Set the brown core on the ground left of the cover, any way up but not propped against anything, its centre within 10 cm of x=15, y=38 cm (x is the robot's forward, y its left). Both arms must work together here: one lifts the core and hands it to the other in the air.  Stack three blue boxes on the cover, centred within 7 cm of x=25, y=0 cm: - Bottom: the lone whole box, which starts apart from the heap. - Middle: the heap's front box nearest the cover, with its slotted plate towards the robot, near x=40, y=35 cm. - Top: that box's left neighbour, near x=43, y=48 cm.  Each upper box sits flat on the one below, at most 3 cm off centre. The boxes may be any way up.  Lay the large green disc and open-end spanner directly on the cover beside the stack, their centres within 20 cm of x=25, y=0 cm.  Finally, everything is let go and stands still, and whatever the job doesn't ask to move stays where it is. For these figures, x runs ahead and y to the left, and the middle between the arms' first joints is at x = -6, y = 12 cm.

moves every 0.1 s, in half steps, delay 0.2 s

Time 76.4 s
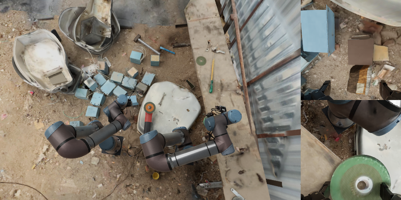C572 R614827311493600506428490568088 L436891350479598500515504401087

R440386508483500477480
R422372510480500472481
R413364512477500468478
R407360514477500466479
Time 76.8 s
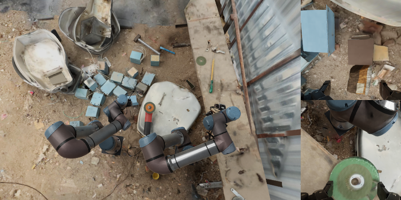C572 R611818312497600503427496568080 L436891350479598500515504401087

R405358514474500465478
R405358514474500465479
R403356516474498463477
R403356516474498463479
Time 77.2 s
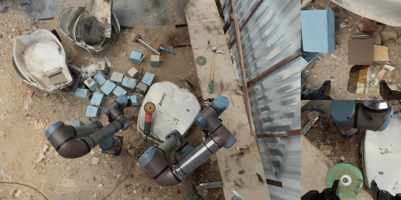C572 R600801313510599492428513568059 L436891350479598500515504401087

R427390513482498471489
R451424508488500480489
R472456504493500487500
R486478501499500494500
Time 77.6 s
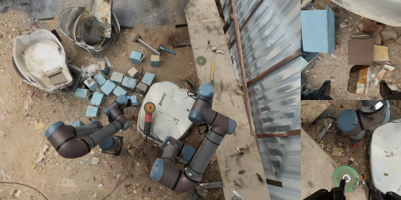C572 R589785315524595482430530565037 L436891350479598500515504401087

R494490501
R498494500
hold
hold
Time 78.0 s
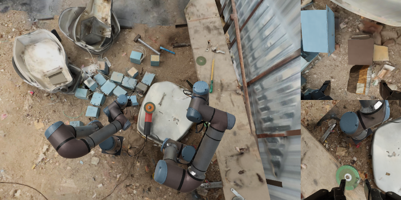C572 R586782316528594480432534565037 L436891350479598500515504401087

hold
hold
hold
R502506500496500499500
R502520498489504496500
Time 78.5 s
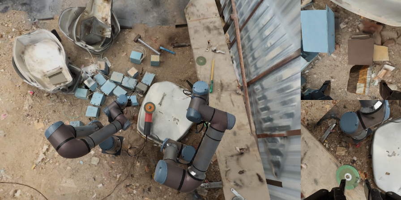C572 R586781316528594480432534565037 L436891350479598500515504401087

R503542493478508492500
R504566489465512487500
R507586484451514480500
R508600480440514470500
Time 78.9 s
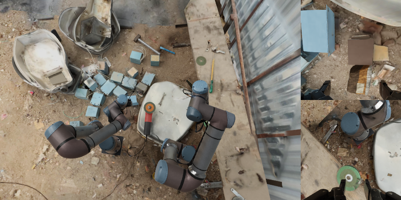C572 R586783315529593476433537564037 L436891350479598500515504401087

R510606478432510459500
R512606477428504448500
R512602481427496436500
R512594487429484427500
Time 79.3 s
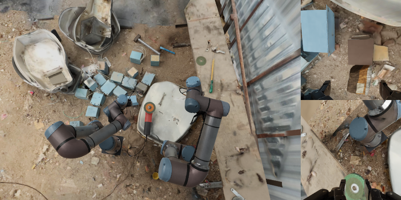C572 R587794313536581454442558557037 L436891350479598500515504401087

R510586498434474422500
R508576511440462421500
R505568522447454423500
R498562531456448427500
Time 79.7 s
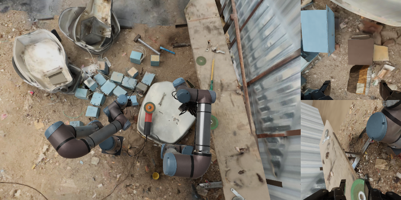C572 R589806311557551436461586533037 L436891350479598500515504401087

R493556536464444436500
R492550539472446447500
R489542535479452459500
R491532526484464471500
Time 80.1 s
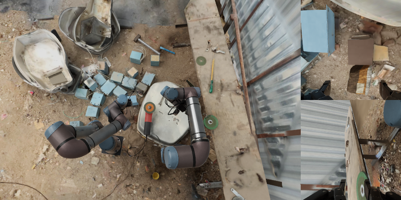C572 R589814314580517442485598509037 L436891350479598500515504401087

R494522518490476482500
R494514511494486489500
R497508507497492495500
R498504502
